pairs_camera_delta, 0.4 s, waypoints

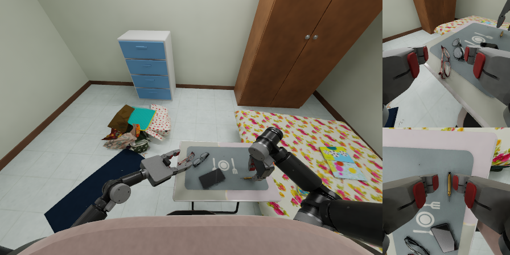R 378 284 795, 18 63 76, 3 77 -64, 43. L -46 195 827, 65 -11 75, 65 60 -47, 100. Base. Camera 829, 0 -65 -76

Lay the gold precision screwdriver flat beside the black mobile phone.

R: position x=-11 y=+23 z=+7 rotation rx=+0.0 ry=-0.6 rz=-0.8 grip=-6 | L: position x=+0 y=+0 z=+0 grip=-1 | base forward=+0 left=+0 turn_left=+0.0
